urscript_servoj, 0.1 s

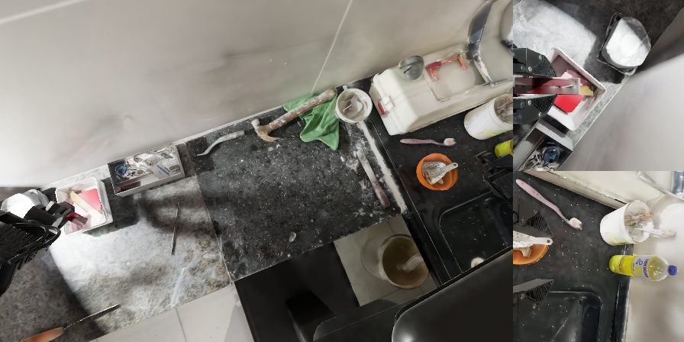R joints 75 -56 -28 -136 -109 -29 -70, 161 -548 153, 10 -52 -85, -98 -18 0, 60. L joints -112 79 -143 -82 140 23 27, 430 569 139, 32 11 -94, 62 -78 12, 24. Camera 216 131 894, 20 -10 -97, -34 -94 2
servoj([1.3069, -0.9776, -0.4843, -2.3657, -1.9087, -0.5085, -1.2258]) # right
rq_move(106) # right
servoj([-1.9614, 1.3786, -2.5035, -1.4374, 2.4477, 0.3971, 0.4735]) # left
rq_move(195) # left

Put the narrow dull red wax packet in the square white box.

rq_move(105) # right
servoj([-1.9393, 1.3528, -2.5069, -1.4156, 2.4627, 0.3856, 0.4517]) # left
rq_move(255) # left
